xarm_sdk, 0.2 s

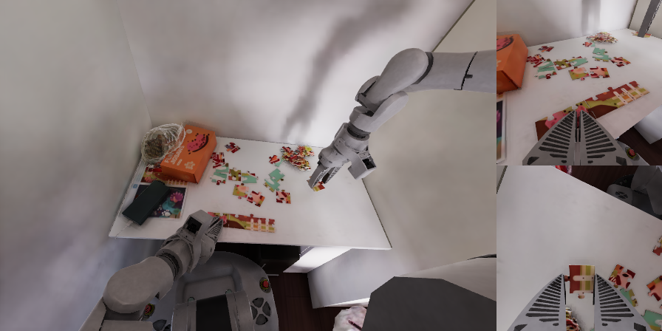R 376 -392 80, 0 0 -100, -23 97 0, 51. L 302 -35 18, 59 -50 -64, -65 -76 0, 5. Base. Head -14 52. Camera 53 9 625, 59 -23 -77, -19 -97 15
right.set_servo_cartesian([375.6, -392.3, 80.4, -180.0, 0.2, -166.8])
right.set_gripper_position(360)
left.set_servo_cartesian([302.2, -34.8, 18.0, -179.6, -50.2, -40.9])
left.set_gripper_position(36)
base.move(0.0, 0.0, 0.0)
head.move(-13.9, 51.9)

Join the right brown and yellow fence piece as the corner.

right.set_servo_cartesian([374.7, -392.2, 81.5, -180.0, 0.1, -166.8])
right.set_gripper_position(341)
left.set_servo_cartesian([302.4, -34.9, 18.0, -179.5, -50.3, -40.9])
left.set_gripper_position(44)
base.move(-0.1, 0.0, 0.0)
head.move(-13.9, 51.7)
